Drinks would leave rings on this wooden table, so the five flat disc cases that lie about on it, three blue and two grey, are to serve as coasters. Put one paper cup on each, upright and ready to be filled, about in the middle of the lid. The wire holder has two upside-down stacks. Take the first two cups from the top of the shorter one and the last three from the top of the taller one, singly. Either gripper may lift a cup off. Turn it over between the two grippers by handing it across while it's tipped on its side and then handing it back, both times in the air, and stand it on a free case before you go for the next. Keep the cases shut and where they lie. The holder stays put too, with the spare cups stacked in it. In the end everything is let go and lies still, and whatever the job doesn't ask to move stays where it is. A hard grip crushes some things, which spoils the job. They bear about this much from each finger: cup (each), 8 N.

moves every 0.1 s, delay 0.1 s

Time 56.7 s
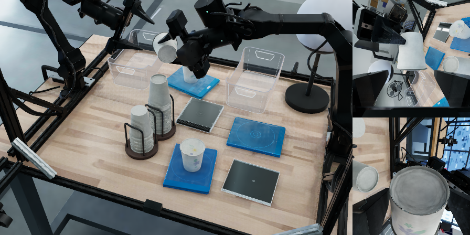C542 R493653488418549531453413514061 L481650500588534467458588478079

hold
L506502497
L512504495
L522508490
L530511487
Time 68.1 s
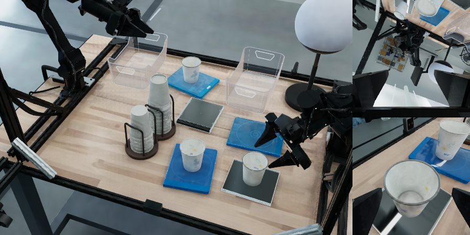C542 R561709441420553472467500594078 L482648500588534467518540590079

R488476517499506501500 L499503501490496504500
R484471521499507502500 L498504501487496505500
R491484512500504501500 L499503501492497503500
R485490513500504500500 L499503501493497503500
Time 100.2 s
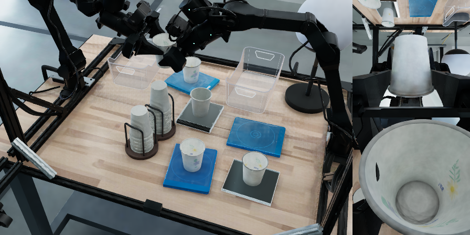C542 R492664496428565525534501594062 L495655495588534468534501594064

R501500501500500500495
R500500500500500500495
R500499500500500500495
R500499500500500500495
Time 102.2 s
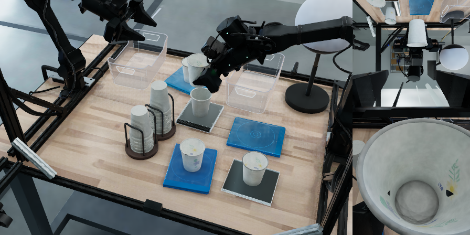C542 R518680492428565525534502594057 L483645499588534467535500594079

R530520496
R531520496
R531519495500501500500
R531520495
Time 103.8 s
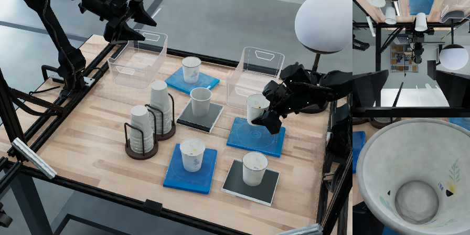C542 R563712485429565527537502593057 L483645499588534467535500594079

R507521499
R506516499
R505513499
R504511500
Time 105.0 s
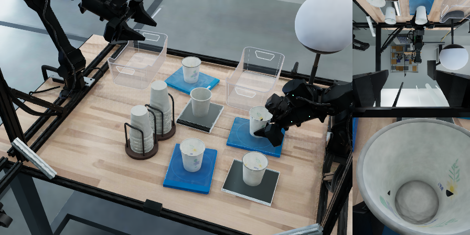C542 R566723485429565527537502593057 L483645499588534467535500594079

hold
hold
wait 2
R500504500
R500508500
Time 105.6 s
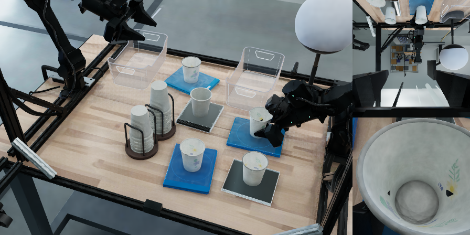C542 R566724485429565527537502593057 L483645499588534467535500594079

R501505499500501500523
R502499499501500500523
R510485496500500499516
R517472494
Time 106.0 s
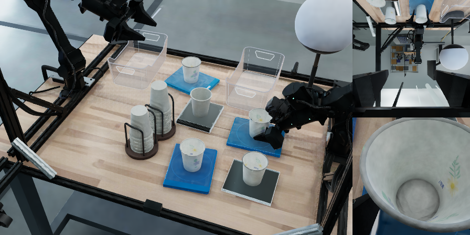C542 R567724484429564527537501593077 L483645499588534467535500594079

R522460491
R522450491
R519446493
R515447494
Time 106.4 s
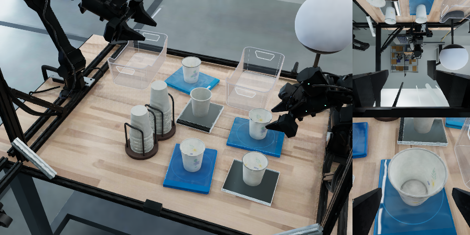C542 R574708481429565527536501593079 L483645499588534467535500594079

R509460496
R506474498
R503489499
R502496500
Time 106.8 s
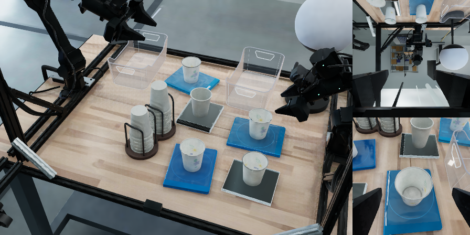C542 R578693480428564527537501593079 L483645499588534467535500594079

R500500500
hold
hold
hold
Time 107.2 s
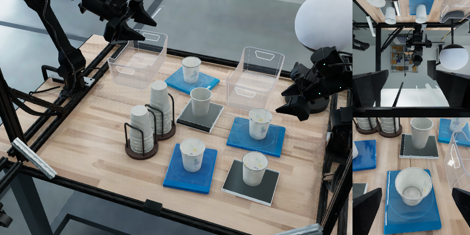C542 R578693480428564527536501593079 L483645499588534467535500594079

hold
hold
hold
hold
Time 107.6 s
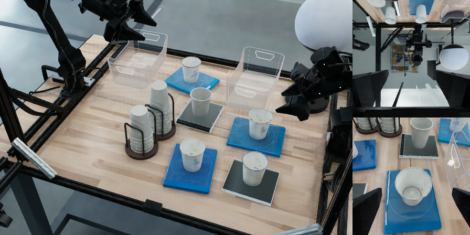C542 R578693480428564527537501593079 L483645499588534467535500594079

hold
hold
hold
hold
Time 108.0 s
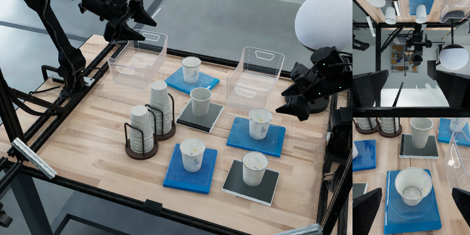C542 R578693480428564527537501593079 L483645499588534467535500594079

hold
hold
hold
hold
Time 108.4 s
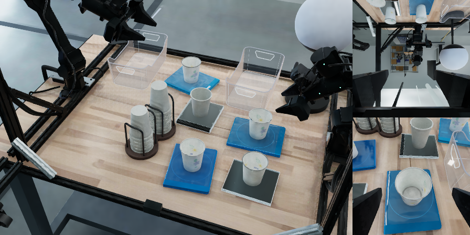C542 R578693480428564527537501593079 L483645499588534467535500594079

done
